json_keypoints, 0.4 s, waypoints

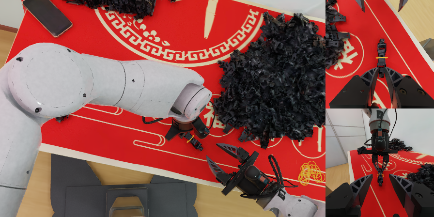R 196 -255 89, 66 67 -34, 71 -71 0, 46. L 274 -177 30, -17 -18 -97, -70 71 -1, 22. Camera 139 -4 851, 25 -13 -96, -3 -99 12
{"right": {"points": [116.7, -335.4, 129.4, 172.9, -232.1, 88.5, 219.8, -278.8, 88.7]}, "left": {"points": [295.4, -155.8, 146.1, 259.9, -162.7, 29.8, 289.1, -192.3, 30.1]}}

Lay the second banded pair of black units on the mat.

{"right": {"points": [115.8, -335.1, 128.8, 172.2, -232.0, 87.9, 218.7, -278.3, 88.0]}, "left": {"points": [294.2, -155.8, 135.8, 262.8, -167.3, 19.6, 283.1, -187.7, 19.7]}}
